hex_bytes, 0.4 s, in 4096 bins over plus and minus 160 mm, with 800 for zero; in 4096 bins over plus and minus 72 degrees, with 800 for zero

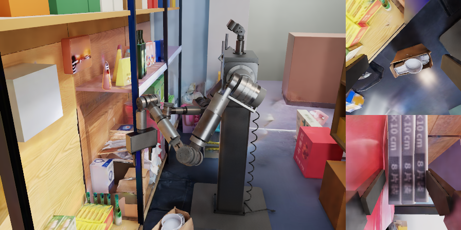R -174 679 2085, -44 1 90, -1 -100 1, 42. L -150 725 1332, -1 100 2, 79 0 61, 80. Camera 1155, 0 34 94, 100 0 0

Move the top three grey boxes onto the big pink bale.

7FE7B97F67FF7FF7FD8EF800800800800800800000
